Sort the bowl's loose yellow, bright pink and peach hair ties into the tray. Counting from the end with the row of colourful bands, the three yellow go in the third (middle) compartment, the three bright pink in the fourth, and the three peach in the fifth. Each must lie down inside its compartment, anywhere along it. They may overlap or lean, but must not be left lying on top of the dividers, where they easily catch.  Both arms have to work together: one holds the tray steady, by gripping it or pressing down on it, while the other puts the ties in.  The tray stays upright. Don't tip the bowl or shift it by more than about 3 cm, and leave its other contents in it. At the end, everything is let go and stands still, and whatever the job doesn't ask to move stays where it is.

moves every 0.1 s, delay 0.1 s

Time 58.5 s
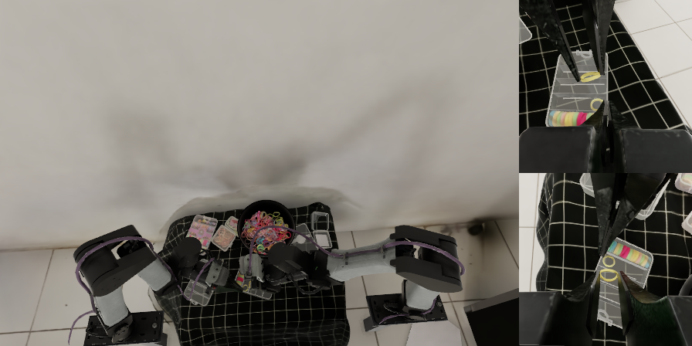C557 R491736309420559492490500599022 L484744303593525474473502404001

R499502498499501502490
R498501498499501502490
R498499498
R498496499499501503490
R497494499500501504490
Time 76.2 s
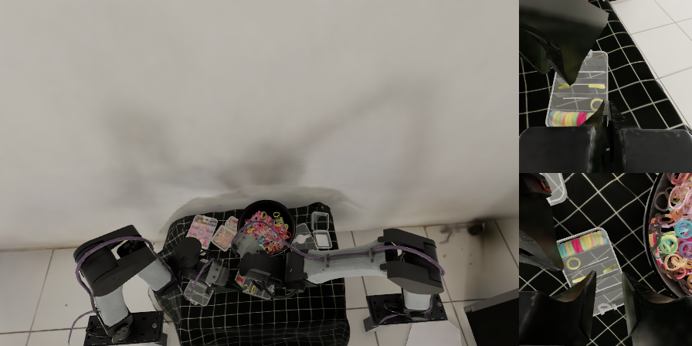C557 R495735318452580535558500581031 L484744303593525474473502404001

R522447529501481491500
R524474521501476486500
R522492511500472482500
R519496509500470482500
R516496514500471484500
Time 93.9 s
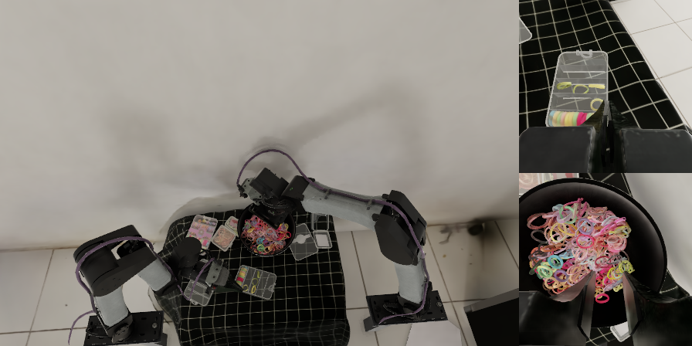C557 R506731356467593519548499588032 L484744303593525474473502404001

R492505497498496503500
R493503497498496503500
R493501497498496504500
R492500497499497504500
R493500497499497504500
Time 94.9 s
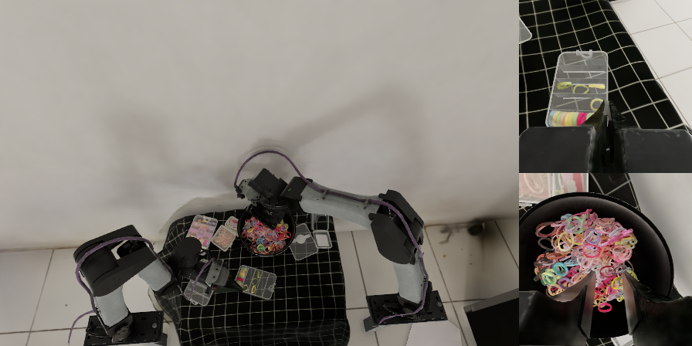C557 R504733356463591517545502589032 L484744303593525474473502404001

R503501499
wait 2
R501502500499500499500
R501505499
R501508499499500498500
R501511499498500497500
R501513499498500497500
R501513499498500497500
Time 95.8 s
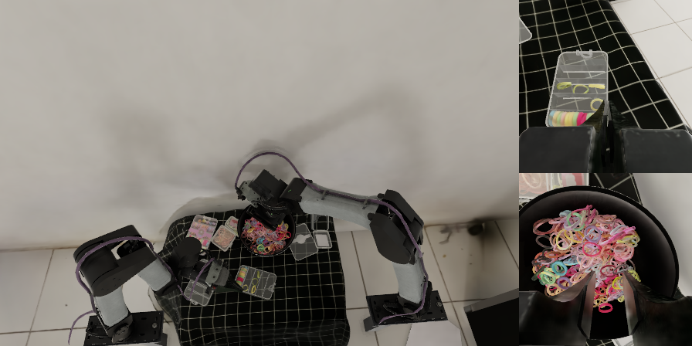C557 R504735356464592515545502589032 L484744303593525474473502404001

R500509499
R500506500
R500505500
R500505500
R500505500
R500505500
R500504500
hold
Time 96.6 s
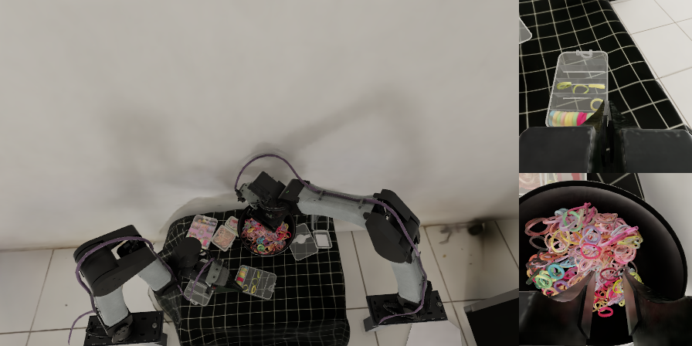C557 R505736356466593515545503589032 L484744303593525474473502404001

hold
hold
hold
hold
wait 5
R501501499500500499477
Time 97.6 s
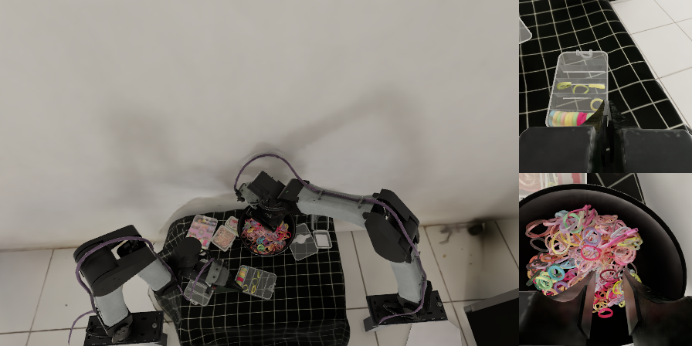C557 R504736356465593515545503589032 L484744303593525474473502404001

R501501499500500499477
R501501499500500499486
R501501498499500499490
R501501498499500499490
R501501498499500499490
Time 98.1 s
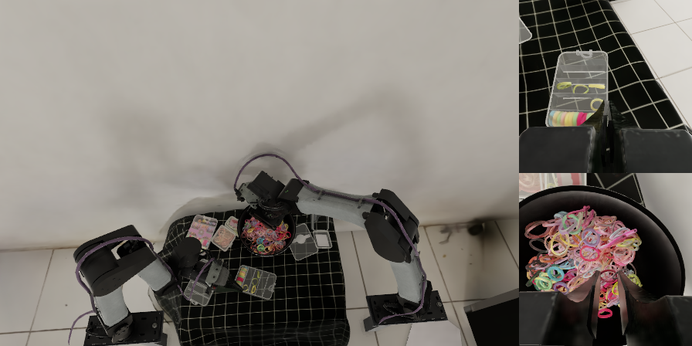C557 R504737356465593515545502589021 L484744303593525474473502404001

R499486500502500503490
R498471501504500506490
R497451498505498511490
R497432495507496515490
R495421484509494521490
R493418474510493524490
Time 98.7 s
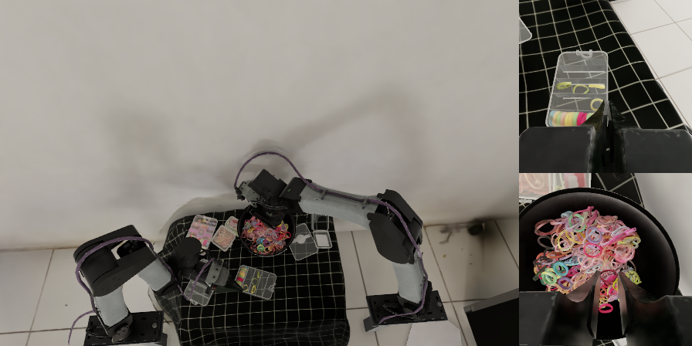C557 R504731355461591516544503590021 L484744303593525474473502404001

R491436465510491526490
R483452460511490528490
R479465456510490528490
R476466458511491530490
R474461472510494529490
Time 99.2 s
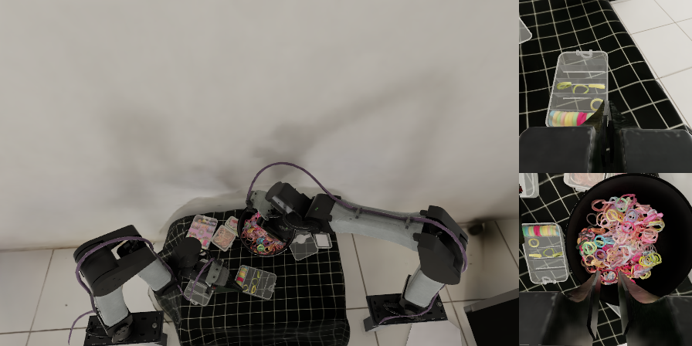C557 R506722340444581516533504594021 L484744303593525474473502404001

R473460472510495530490
R472461471510496532490
R477464475508497528490
R478469476507499523490
R476471478506502520490
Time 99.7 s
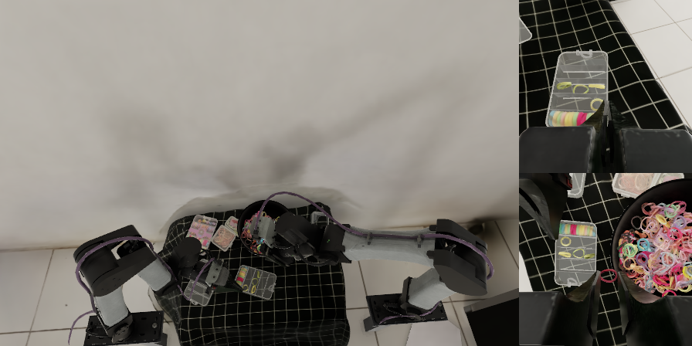C557 R503725326430570513522505597021 L484744303593525474473502404001

R479475475506503518490
R482485473505504515490
R483491477504506514490
R484494480503507514490
R487502490502507509490
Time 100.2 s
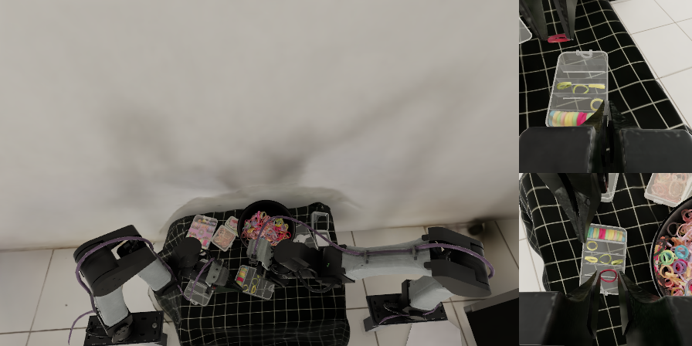C557 R499729313425565512518503598021 L484744303593525474473502404001

R491504500502507506490
R492502506502506505490
R492499506502505506490
R492496505502504506490
R492492504502504507490
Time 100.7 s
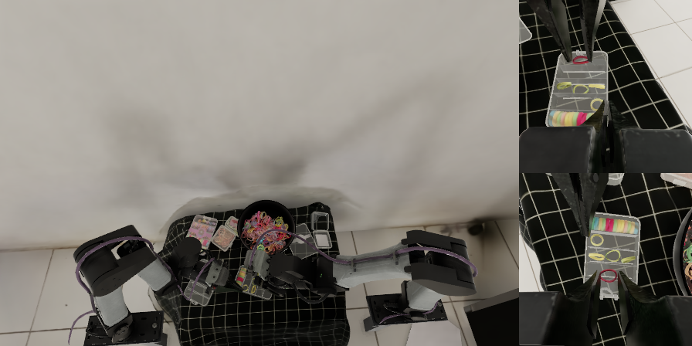C557 R499738310429569513520502598021 L484744303593525474473502404001

R493490504502504507490
R493489504502504507490
R493491504502504507490
R494492504502504506490
R494493504502504506490
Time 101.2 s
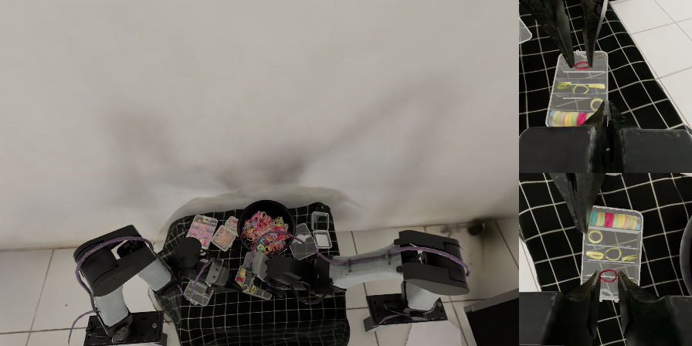C557 R499742310431571513521502598021 L484744303593525474473502404001

R494491504502504506490
R493489504502504507490
R494489504502504507490
R494489504502504506490
R495489503502504506490
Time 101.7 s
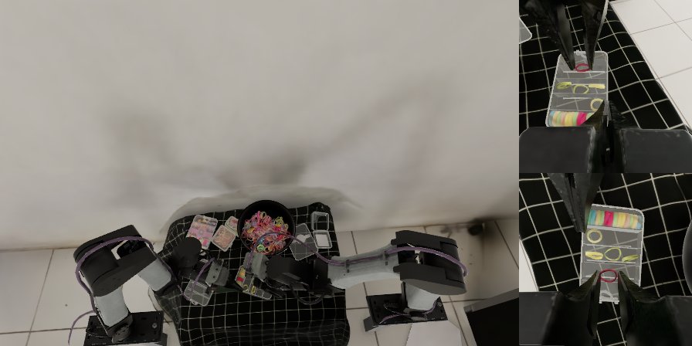C557 R499742310431571514521502598021 L484744303593525474473502404001

R495489503502504506490
R495489503502504506490
R495489503502503506490
R495489502501502505490
R495489501501501505490
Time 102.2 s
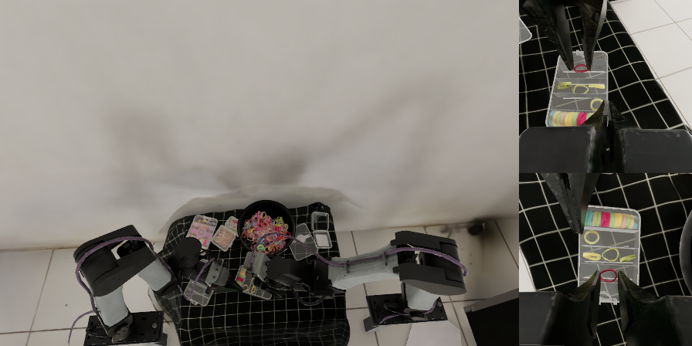C557 R499742311430570516524501597021 L484744303593525474473502404001

R495490500500500504490
R497491500
R498493499
R499493499
R499494499
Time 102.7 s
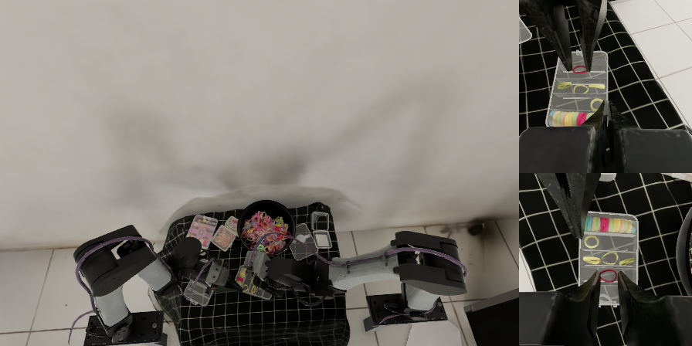C557 R498741311429568517525501597021 L484744303593525474473502404001

R499496499
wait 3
R502504499500499498490
R503507498
R503509498500499497490
R503511498500499496490
R503510498500499497514
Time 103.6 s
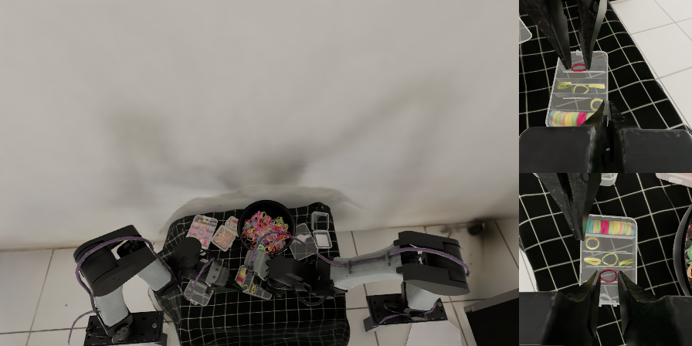C557 R498740311428567517525501597021 L484744303593525474473502404001

R503510498500499497512
R503510498500500497509
R503510498500500497500
R503510499500500497500
R503509500500500497500
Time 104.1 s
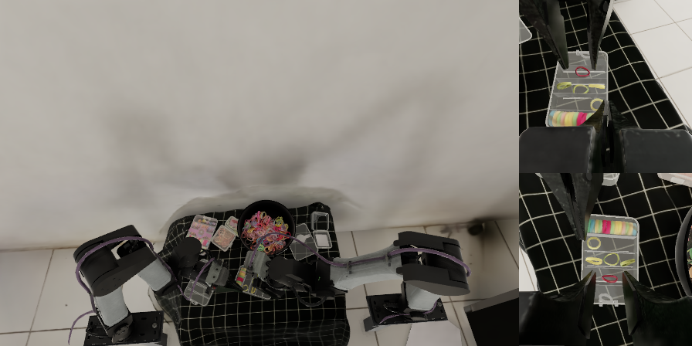C557 R498740311428567517524501597032 L484744303593525474473502404001

R501499501500500500500
R499488501500500503500
R498465505500501502500
R498444509499503500500
R496439523498505498500
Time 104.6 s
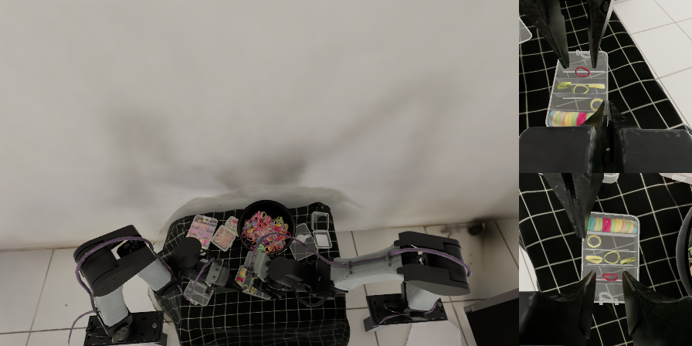C557 R498737311429569517524501597032 L484744303593525474473502404001

R494444534497507496500
R503465541496508492500
R511488543494507487500
R511500540493506485500
R508507541492505484500
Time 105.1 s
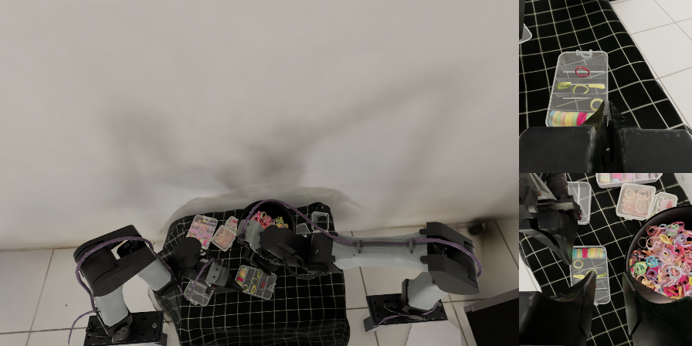C557 R494720327432570524536503593032 L484744303593525474473502404001

R508508527494502487500
R508506527494502488500
R507504530494502488500
R504503540494504488500
R506502531495503490500
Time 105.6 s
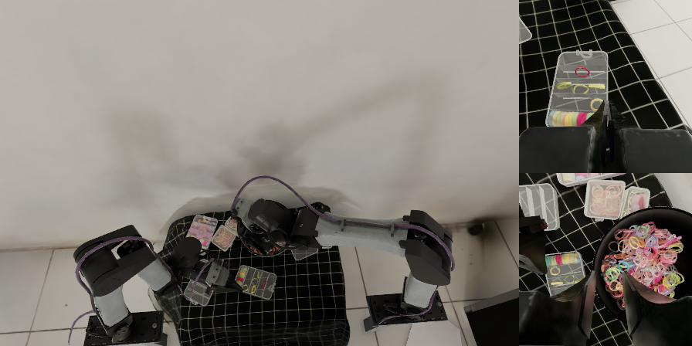C557 R493721339442578525543503590032 L484744303593525474473502404001

R509505529494504489500
R509506529493504487500
R506506534493505487500
R510506530493505488500
R515515514493502488500
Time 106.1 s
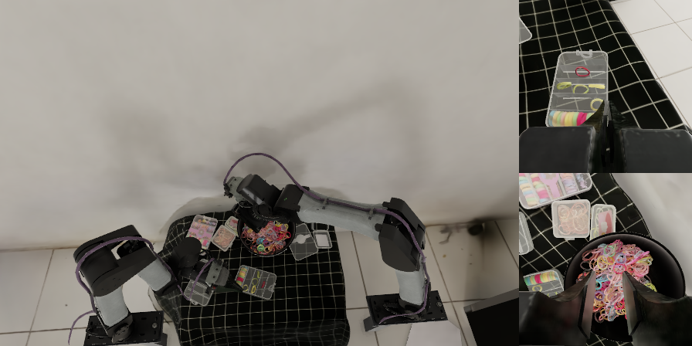C557 R491722355453584527553502585032 L484744303593525474473502404001

R515520502493499489500
R513522497494498490500
R510520498495498492500
R508515499495498493500
R508512500496498494500
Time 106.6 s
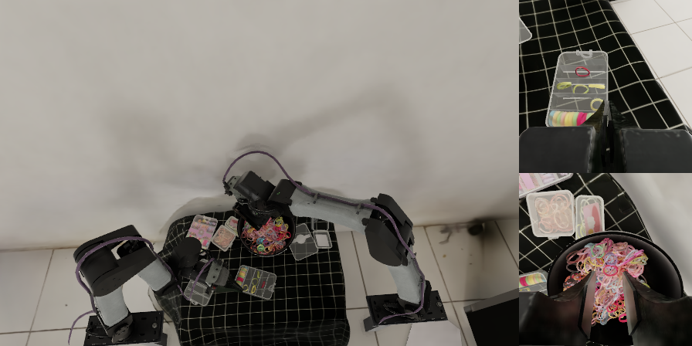C557 R493728355460588524554502584032 L484744303593525474473502404001

R508512500496498494500
R507511500496498495500
R507511500496499495500
R507509500496499495500
R507507500496499496500
